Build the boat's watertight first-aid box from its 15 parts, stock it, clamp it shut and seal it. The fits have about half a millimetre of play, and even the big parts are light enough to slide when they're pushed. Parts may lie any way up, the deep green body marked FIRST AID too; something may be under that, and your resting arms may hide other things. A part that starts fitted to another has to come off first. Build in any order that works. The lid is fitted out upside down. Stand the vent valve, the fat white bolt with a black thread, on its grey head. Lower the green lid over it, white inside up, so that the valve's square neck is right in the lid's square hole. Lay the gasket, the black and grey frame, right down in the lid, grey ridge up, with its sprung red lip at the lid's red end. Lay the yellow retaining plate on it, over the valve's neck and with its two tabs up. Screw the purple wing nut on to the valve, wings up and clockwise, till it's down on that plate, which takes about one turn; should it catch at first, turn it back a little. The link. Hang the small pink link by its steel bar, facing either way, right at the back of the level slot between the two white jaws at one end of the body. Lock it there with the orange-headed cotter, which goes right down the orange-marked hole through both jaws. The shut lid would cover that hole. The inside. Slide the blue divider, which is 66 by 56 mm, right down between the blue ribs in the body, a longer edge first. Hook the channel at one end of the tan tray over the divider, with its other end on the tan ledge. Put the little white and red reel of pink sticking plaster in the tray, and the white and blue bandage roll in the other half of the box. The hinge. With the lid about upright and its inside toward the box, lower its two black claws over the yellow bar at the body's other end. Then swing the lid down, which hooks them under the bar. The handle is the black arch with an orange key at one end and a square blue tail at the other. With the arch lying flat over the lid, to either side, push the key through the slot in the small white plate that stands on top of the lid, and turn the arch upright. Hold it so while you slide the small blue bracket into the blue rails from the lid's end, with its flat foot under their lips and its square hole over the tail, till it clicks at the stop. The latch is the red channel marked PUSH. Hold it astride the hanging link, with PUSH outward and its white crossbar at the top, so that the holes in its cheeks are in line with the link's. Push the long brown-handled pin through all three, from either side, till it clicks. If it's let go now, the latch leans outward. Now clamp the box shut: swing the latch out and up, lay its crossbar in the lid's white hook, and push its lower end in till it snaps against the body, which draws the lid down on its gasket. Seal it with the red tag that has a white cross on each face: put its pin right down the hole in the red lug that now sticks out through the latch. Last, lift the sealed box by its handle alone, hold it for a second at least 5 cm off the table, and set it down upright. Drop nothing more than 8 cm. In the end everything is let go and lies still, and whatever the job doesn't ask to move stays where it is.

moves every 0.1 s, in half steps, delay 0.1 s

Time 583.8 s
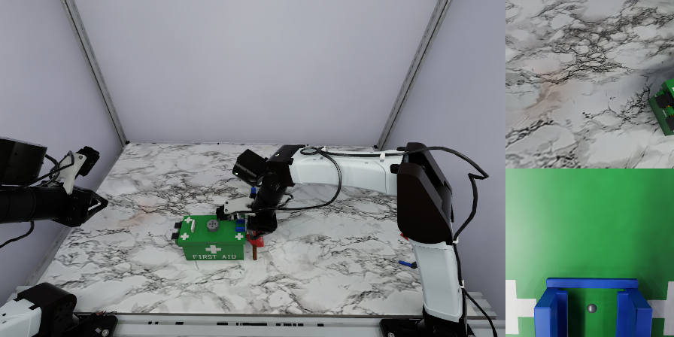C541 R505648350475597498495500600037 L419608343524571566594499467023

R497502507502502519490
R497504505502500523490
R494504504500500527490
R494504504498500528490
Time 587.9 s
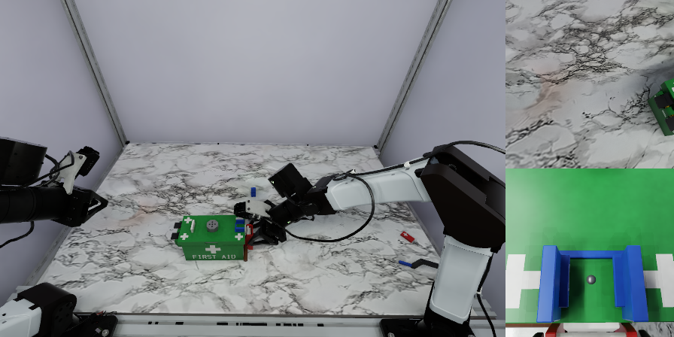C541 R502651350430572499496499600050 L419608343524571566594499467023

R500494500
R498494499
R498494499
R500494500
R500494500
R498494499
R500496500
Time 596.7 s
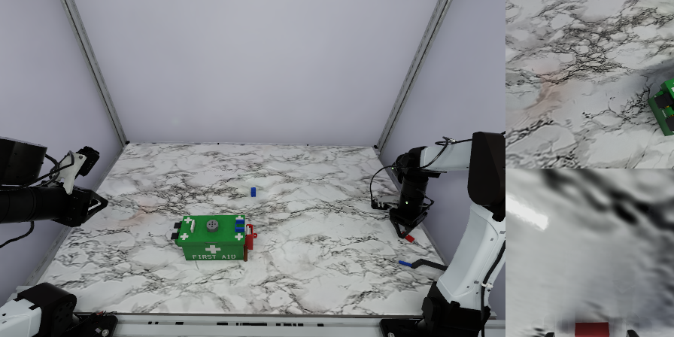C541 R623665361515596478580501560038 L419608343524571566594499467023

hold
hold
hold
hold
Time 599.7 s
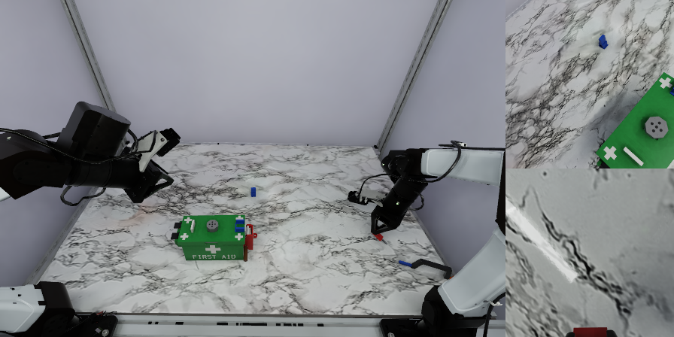C541 R592655356480598495564517575017 L457599354545567559567519428023

R402464511526484543490 L575542492520524505500
R402462511526484543490 L570544487519522502500
R399460511526484543490 L570548485519522502500
R401458512526484543490 L564550482519520502500
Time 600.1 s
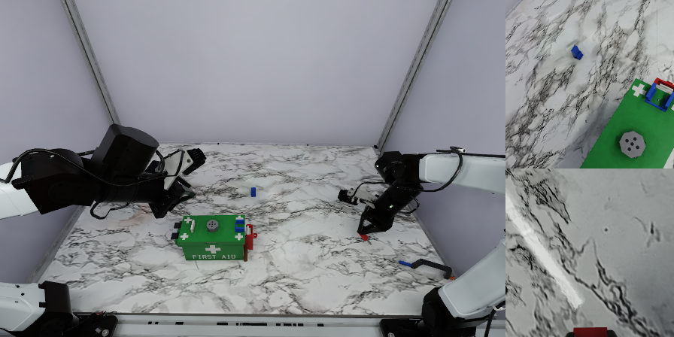C541 R581653355466594500555520581017 L469607351551565556555525420023

R398456513527486546490 L561556480517520502500
R399454511527486546490 L556562480518518500500
R399452511527486546490 L551562478516516499500
R398448513526486548490 L549566477516516499500
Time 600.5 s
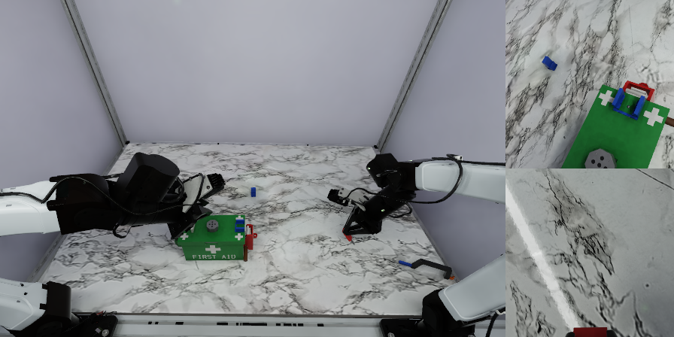C541 R569651353452588503545521587017 L478617346556563553544531416023

R396446512525484550490 L546564478515514496500
R399446511526486548490 L541562480515514496500
R393442511527484551490 L534560481513512495500
R387438510530482554490 L530552483513510495500
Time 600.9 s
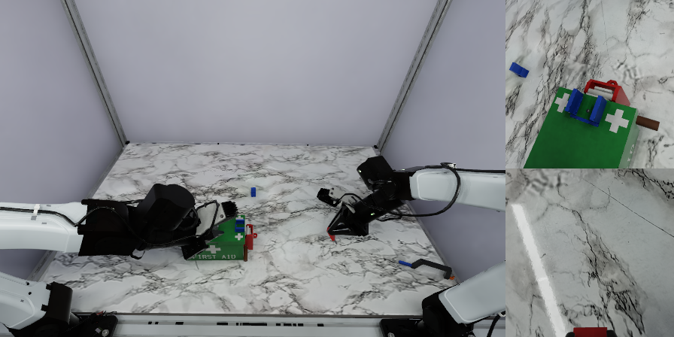C541 R557649352439579506536521591017 L485629341560562550536535414023

R401438512527484551490 L523536489512506494500
R396434512529482551490 L515518496510504494500
R393430511530482554490 L505502503507500495500
R403434509528482549490 L500498504506500496500
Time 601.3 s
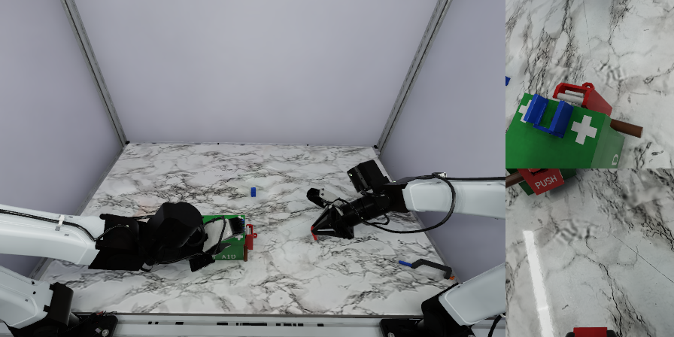C541 R544647352427568507527519595017 L489634339563560549532538413023

R400436505527480551490 L496502503
R396436508526480552490 L495506502
R405440503524482547490 L493508501
R400434501525480550490 L493508501
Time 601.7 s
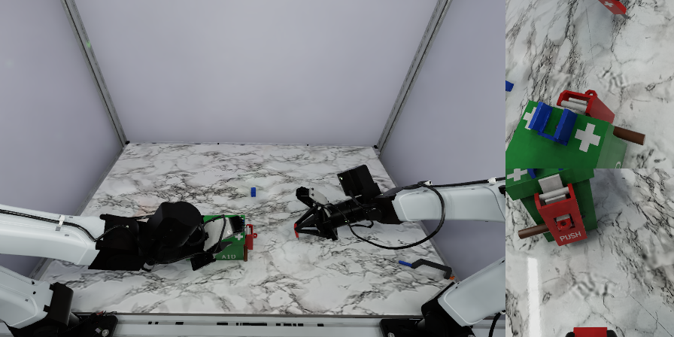C541 R530644351415553506516514598017 L489634339564558550533539414023

R402426502527480551490 L493506501
R408428502528480549490
R419432499525480545490
R430432498524482543490
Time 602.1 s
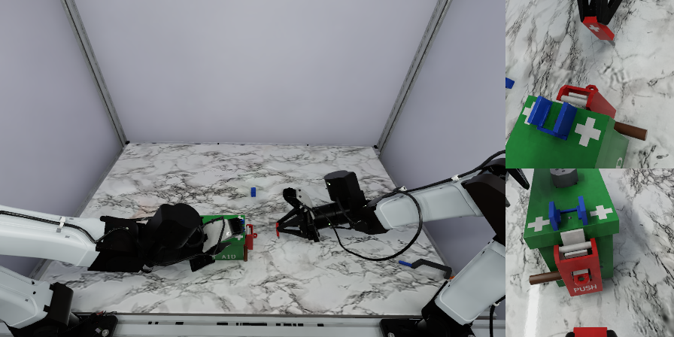C541 R520642351409541505509510599017 L489635339563559551533539414023

R437432497523484540490
R445436494521484535490
R452436495520486532490
R464440496518488527490
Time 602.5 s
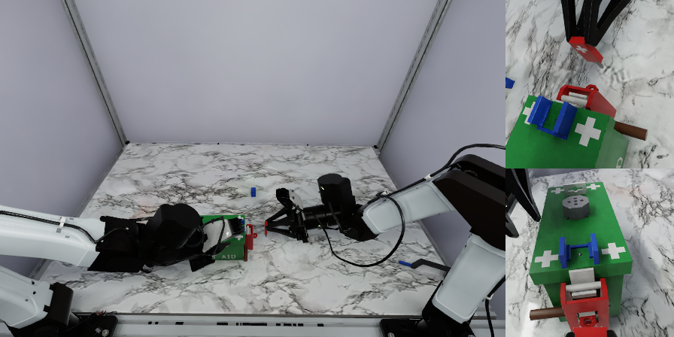C541 R513640351405531503505506600017 L488635339563559551533540414023

R470448499517488524490
R472458498516488523490
R475466497515488520490
R473470496513490519490
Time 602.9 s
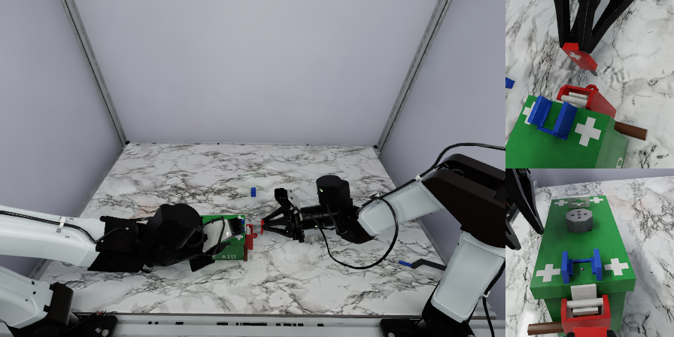C541 R510639351403526502503504600017 L488635339563559551533540414023

R476466495514490518490
R478462494514490518490
R482460496512490517490
R484460497513492515490
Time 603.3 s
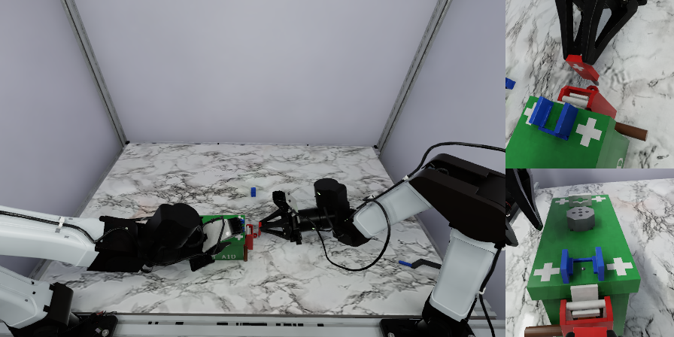C541 R509641351403524501502503600017 L488634339563558551533540414023

R485460495511492514490
R485460495511492514490
R487462496511492514490
R487464496510492511490
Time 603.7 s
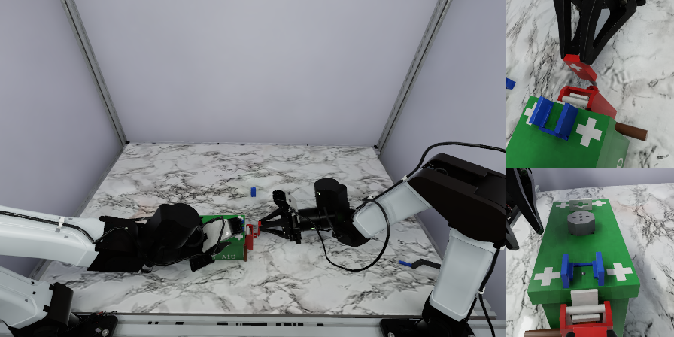C541 R509640351403523501502502600017 L488634339563558551533540414023

R488470497508494511490
R489476499507494508490
R491480500505496507490
R497490505
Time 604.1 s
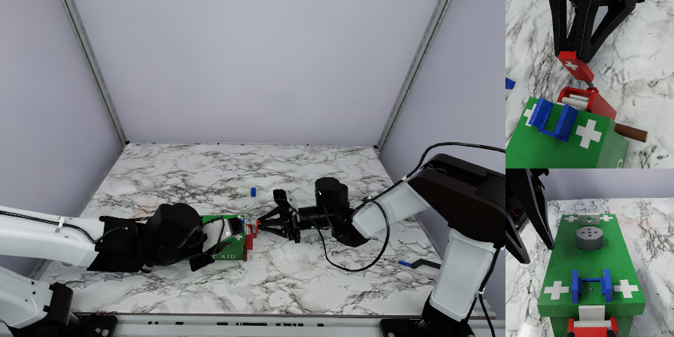C541 R507636349402518498498498600017 L488634339563558551533540414023

R502502505
R505508504
R504508506
R504508506
R503508504
R501508503
R502508501
R502506501
R502506501
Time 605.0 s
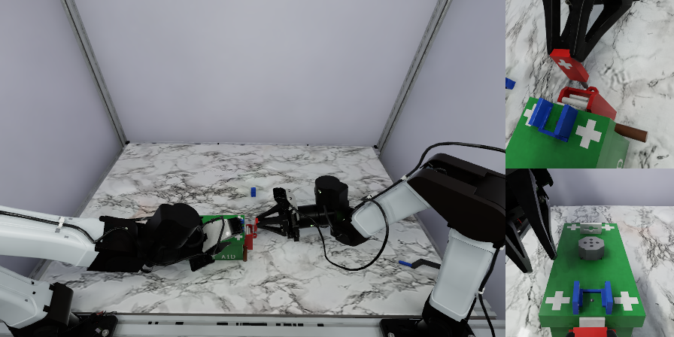C541 R507635349401517497497497600017 L488634339563558551533540414023

R502504501
hold
hold
hold
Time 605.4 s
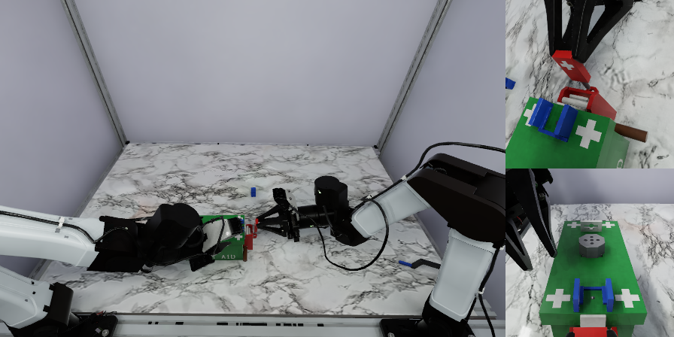C541 R507636349402517497497498600017 L488634339563558551533540414023

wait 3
R501504503
R501508507500502500490
R501510507
R501508507
R502502505
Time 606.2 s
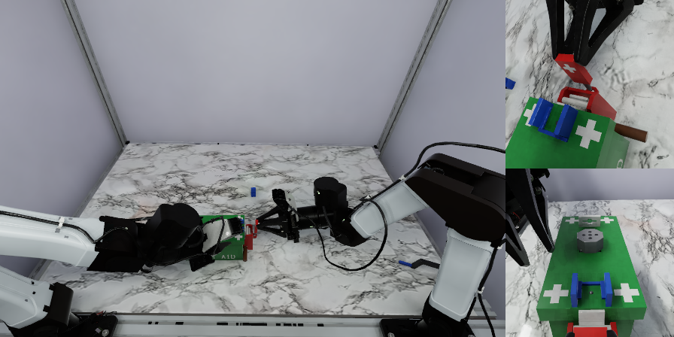C541 R507637350402518498498499600017 L488634339563558551533540414023

R502496505
R502496505
R502496505
R502496505
R501498503
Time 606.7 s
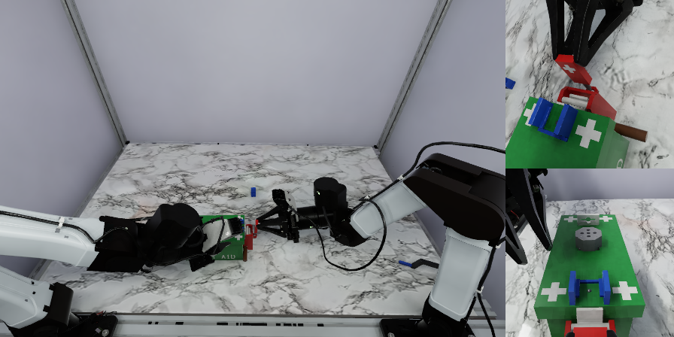C541 R507637350402518498498499600017 L488634339563558551533540414023

hold
hold
hold
hold
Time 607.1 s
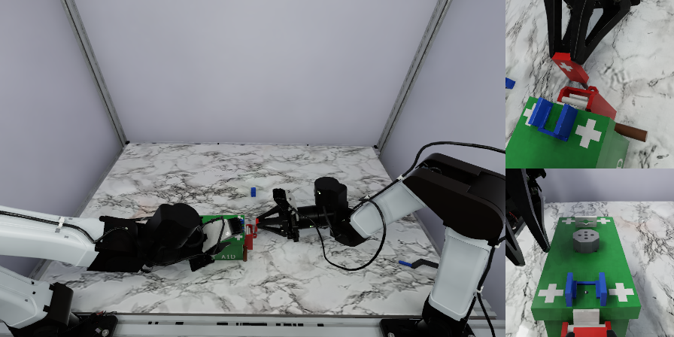C541 R507637351402517499498498600017 L488634339563558551533540414023

hold
R498502495
R495500491500496500490
R495502491
R495500491
R497500492
R497498492
R497498492
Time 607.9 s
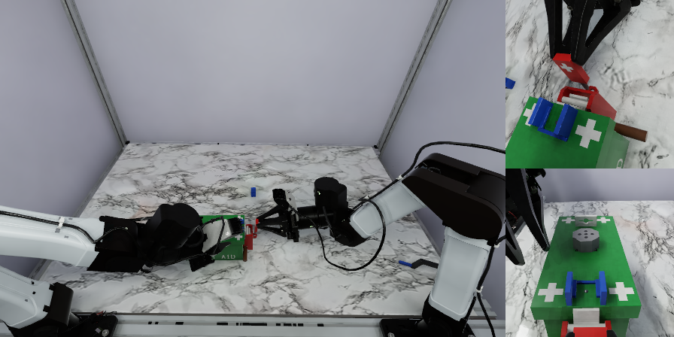C541 R507637351402518499498498600017 L488634339563558551533540414023

R495498491
R497498492
R498498495
R500498496
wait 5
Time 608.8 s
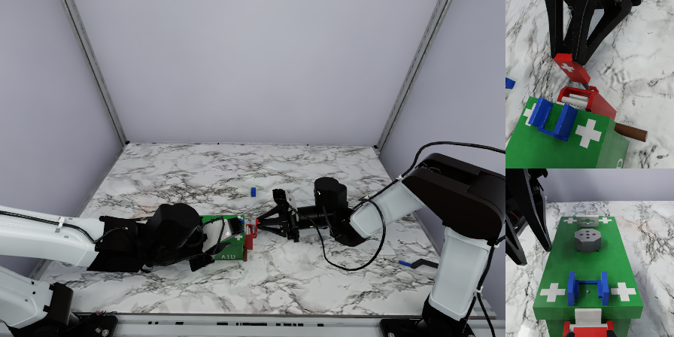C541 R507637350402517498498498600017 L488634339563558551533540414023

R498506499501500498490
R498512499
R496516498501500494490
R496520498502500492490
R496520498500500491490
R497520501500502491490
R496516503501502489490
R496516505499502488490
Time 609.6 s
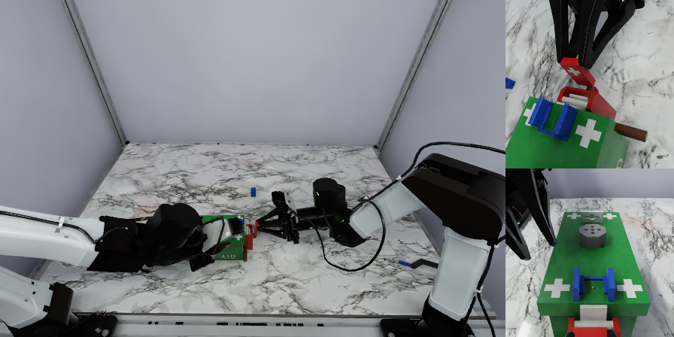C541 R507638349402519497496497600017 L488634339563558551533540414023

R496518505498504486490
R496516503497504488490
R496512500499502488490
R496508500500502491490
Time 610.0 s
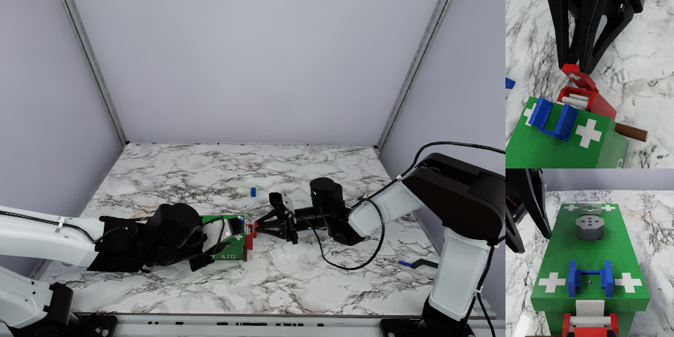C541 R506640350403523498497498600017 L488634339563558551533540414023

R496512500499502493490
R497514501
R497512501
R497510501
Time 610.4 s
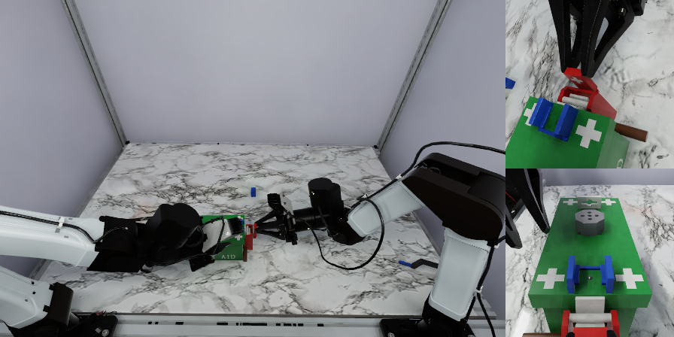C541 R506641350403525498497498600017 L488634339563558551533540414023

R497510501
R497510501
R497510501
R497510501
R497510501
R497510501
R500508500
R500504500
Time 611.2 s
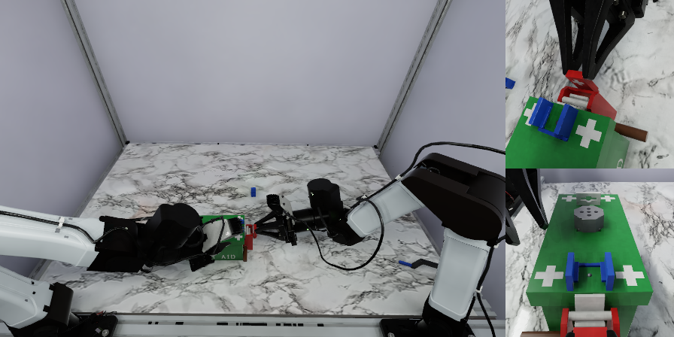C541 R506642350403526498498498600017 L488634339563558551533540414023

hold
hold
hold
R500498500500498500515
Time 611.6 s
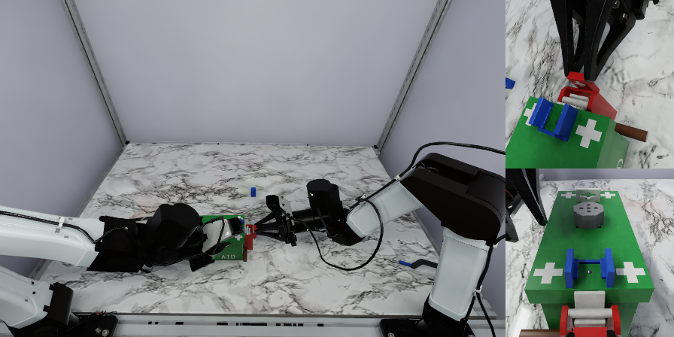C541 R506643350404526498498498600017 L488634339563558551533540414023

R500498500500498500515
R500498500500498500513
hold
hold
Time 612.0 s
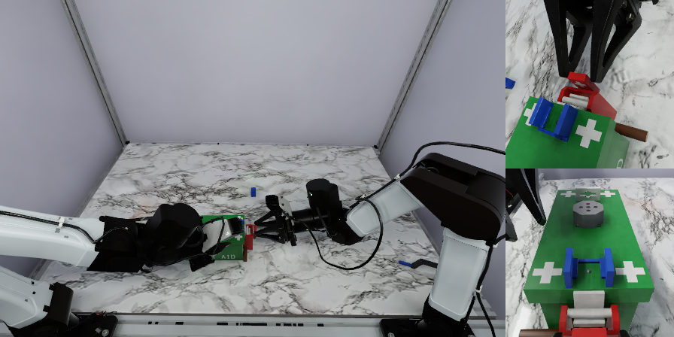C541 R506643350404527498498498600030 L488634339563558551533540414023

hold
hold
hold
hold
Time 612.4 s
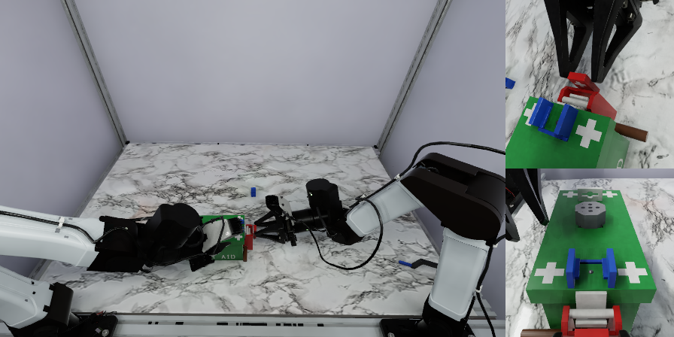C541 R506643350404527497497498600030 L488634339563558551533540414023

hold
R510496503
R519496502
R524494500
R522494500
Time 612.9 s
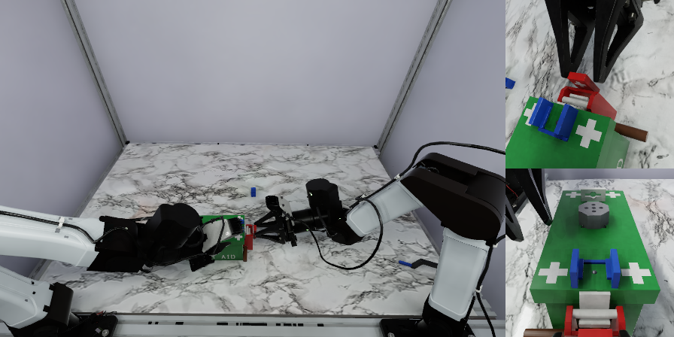C541 R506643349404527496496498600030 L488634339563558551533540414023

R524492500
R528492498
R530492497500502500500
R532494498
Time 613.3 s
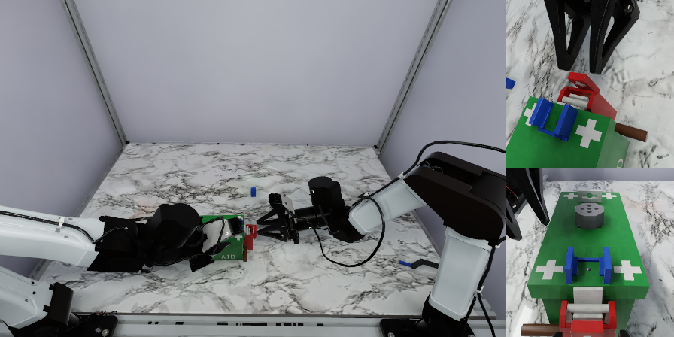C541 R508642350404526497496498600030 L488634339563558551533540414023

R528498493
R521502492
R518504491
R516504490
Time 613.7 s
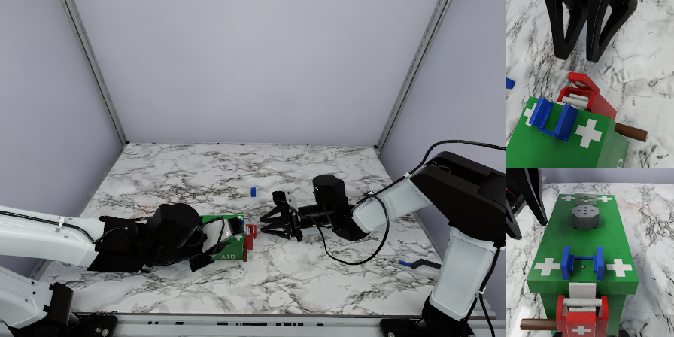C541 R509641351403526497496497600030 L488634339563558551533540414023

R515504492
R515504492
R512502493
R508500497
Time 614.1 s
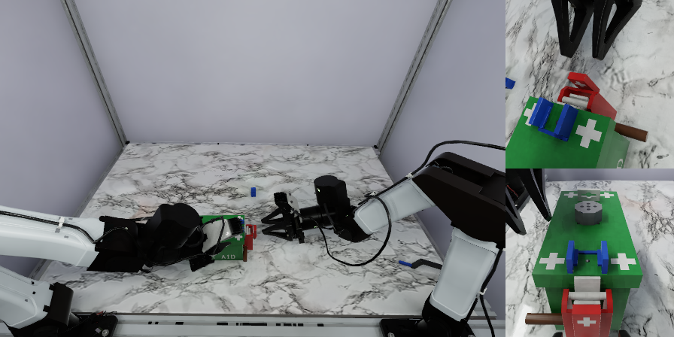C541 R511641350404526497496498600030 L488634339563558551533540414023

hold
hold
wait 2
R505502509493508497500
R511502519483516494500
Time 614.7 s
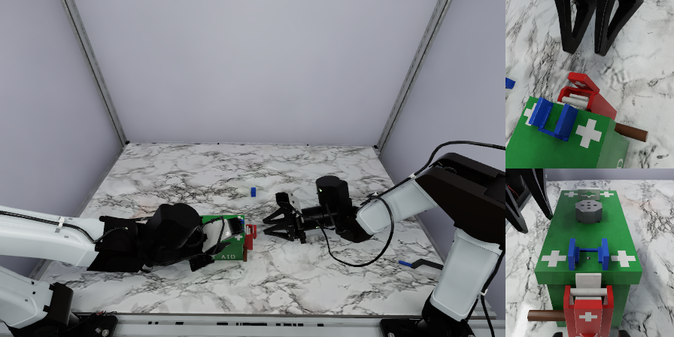C541 R511641350404526497497498600030 L488634339563558551533540414023

R522502533472524489500
R529502545464534487500
R534506550459538485500
R533508551455542483500
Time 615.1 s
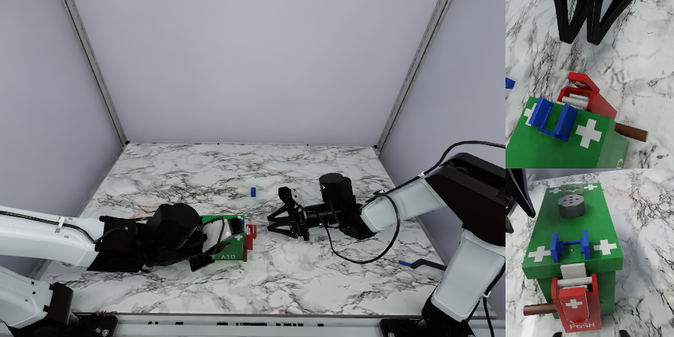C541 R515641353405530503505508599030 L488634339563558551533540414023

R533510551454542485500
R534508554454544485500
R535504557456544486500
R537500558458546486500
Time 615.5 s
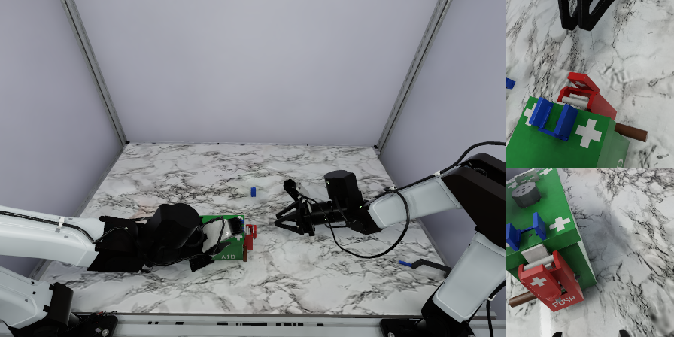C541 R522644359410541513527531591030 L488634339563558551533540414023

R538498554459546489500
R542500551459546489500
R543502549460548490500
R544500548460548490500
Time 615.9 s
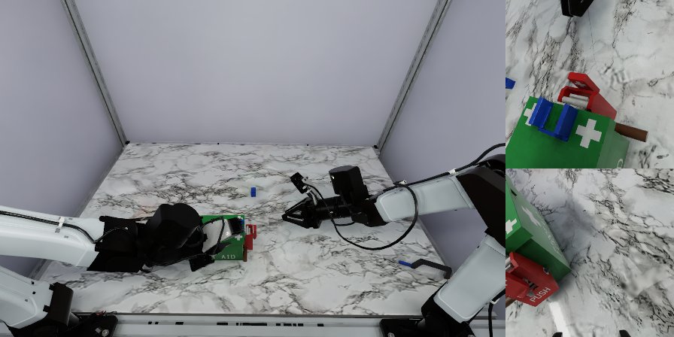C541 R528645363415548520543544578030 L488634339563558551533540414023

R545500544463548489500
R548500543463548489500
R551500542465550490500
R554502539464550492500
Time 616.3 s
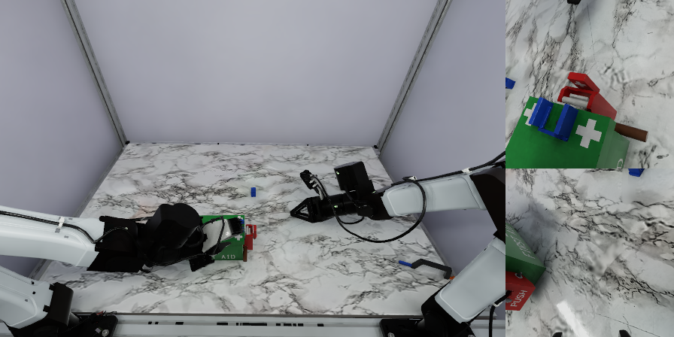C541 R535647367423557527560554558030 L488634339563558551533540414023

R556502536464550492500
R557500534467552491500
R556498531467552491500
R558498528469552492500
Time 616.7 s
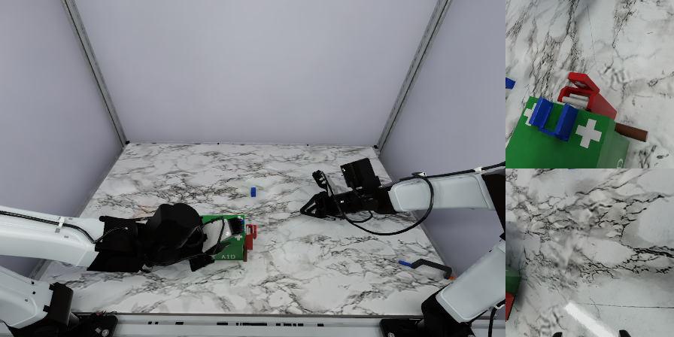C541 R544649369432566531573560533030 L488634339563558551533540414023

R560500527469552492500
R564500524469554490500
R564500520469554490500
R563498517471554491500
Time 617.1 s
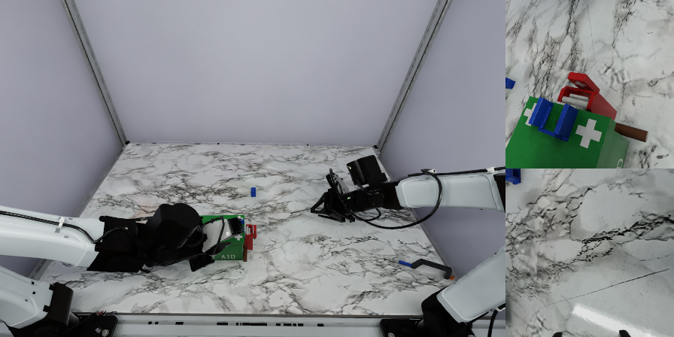C541 R553651370442574534580560505030 L488634339563558551533540414023

R566496514471556491500
R568496511472556489500
R570496507472556489500
R569494504475556488500
